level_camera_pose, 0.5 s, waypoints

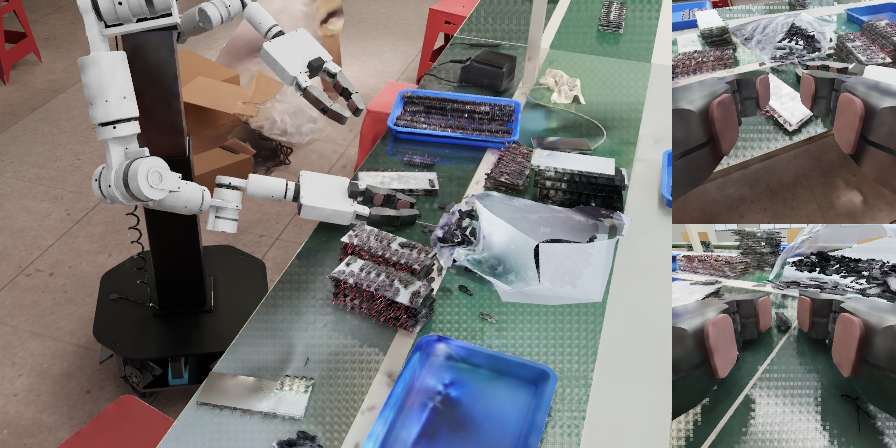R 185 1112 1690, 97 22 5, 4 3 -100, 39. L 41 959 1902, 67 46 -58, -67 4 -74, 45. Base. Camera 1131, 0 56 83, 100 0 0
R546778673597522505504503400039 L510740725567546442433504426045 B500500500

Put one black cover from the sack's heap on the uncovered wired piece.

R546778673597522505504503400018
